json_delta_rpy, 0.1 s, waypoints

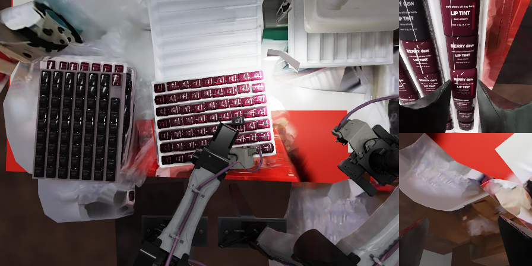R 228 -395 281, -2 1 -100, 73 -68 -2, 87. L 249 21 123, 2 -10 -99, -100 -8 -1, 30. Camera 295 -2 939, 4 6 -100, 0 -100 -6

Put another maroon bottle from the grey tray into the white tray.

{"right": {"position": {"x": 0.0, "y": -0.5, "z": -0.4}, "rotation": {"roll": 0.2, "pitch": 0.0, "yaw": 0.4}}, "left": {"position": {"x": 0.9, "y": 1.7, "z": -3.9}, "rotation": {"roll": -0.1, "pitch": 0.5, "yaw": 1.0}, "grip": 0.28}}
